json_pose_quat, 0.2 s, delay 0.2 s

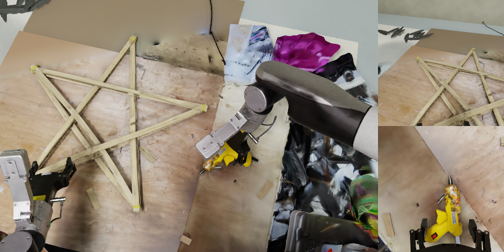R 415 -190 76, -12 29 -95, 93 37 0, 69. L 466 226 178, 81 -13 -57, -17 -99 -2, 69. Camera 169 -12 987, 35 -10 -93, -28 -96 0
{"right": {"position": [0.415, -0.190, 0.076], "rotation": [0.131, -0.555, -0.817, -0.090], "gripper": 0.069}, "left": {"position": [0.466, 0.226, 0.178], "rotation": [0.031, 0.882, -0.078, 0.463], "gripper": 0.069}}

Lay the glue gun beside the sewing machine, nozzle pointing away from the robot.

{"right": {"position": [0.415, -0.187, 0.059], "rotation": [0.127, -0.545, -0.824, -0.087]}}
